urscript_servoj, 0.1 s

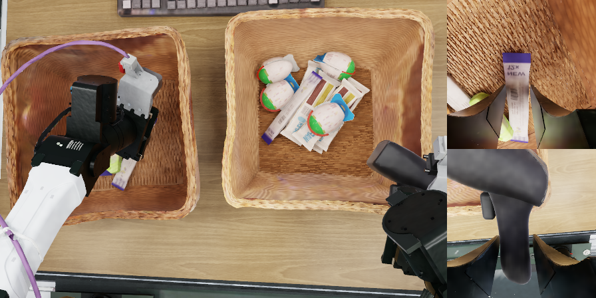R joints 35 72 81 -79 15 37, 205 -192 236, 40 -3 -92, -7 -100 0, 40. L joints -10 99 58 -27 7 14, 337 239 29, 33 -18 -93, -42 -91 3, 29. Camera 286 -11 855, 3 11 -99, 2 -99 -11
servoj([0.6103, 1.2523, 1.4173, -1.3751, 0.2623, 0.6503]) # right
rq_move(132) # right
servoj([-0.1739, 1.7253, 1.0075, -0.4657, 0.1224, 0.2433]) # left
rq_move(165) # left

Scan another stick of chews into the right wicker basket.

rq_move(255) # right
servoj([-0.1018, 1.4290, 0.8062, -0.1886, 0.2503, 0.2478]) # left
rq_move(179) # left
